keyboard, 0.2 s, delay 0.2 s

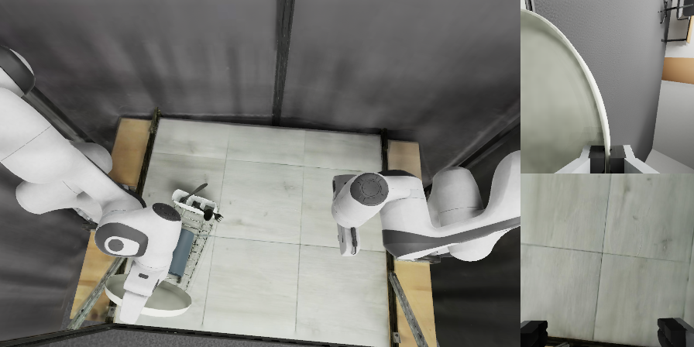R 232 911 198, 3 100 -1, -4 1 100, 78. L -295 929 -20, -33 61 -72, -4 -78 -63, 4. Camera 1234, 1 94 34, 100 -2 0

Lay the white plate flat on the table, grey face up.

L> d23 r11 s12 i1 l1 x4
